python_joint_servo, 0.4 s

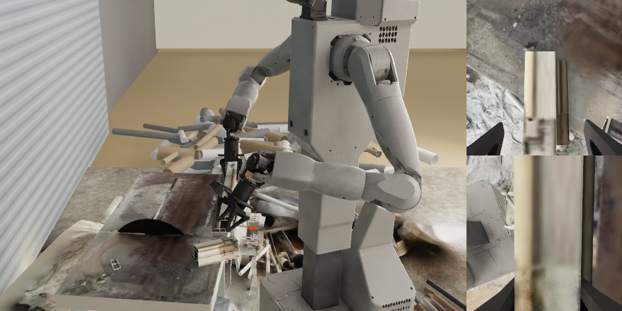R joints -17 -64 56 126 -30 -55 18, 341 -152 83, 13 35 -93, 92 -39 -2, 42. L joints -3 37 -15 -116 78 52 -56, 521 270 120, 57 4 -82, 7 -100 0, 70. Camera 1018 1694 892, -33 -88 -34, -94 35 0
right.servo_j([-0.288, -1.109, 0.980, 2.196, -0.527, -0.962, 0.316])
right.gripper.move(0.042)
left.servo_j([-0.058, 0.639, -0.258, -2.032, 1.364, 0.905, -0.979])
left.gripper.move(0.070)

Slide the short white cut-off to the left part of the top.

right.servo_j([-0.333, -1.157, 0.992, 2.204, -0.542, -0.900, 0.356])
right.gripper.move(0.000)
left.servo_j([-0.022, 0.646, -0.295, -1.952, 1.311, 0.875, -0.903])
left.gripper.move(0.071)
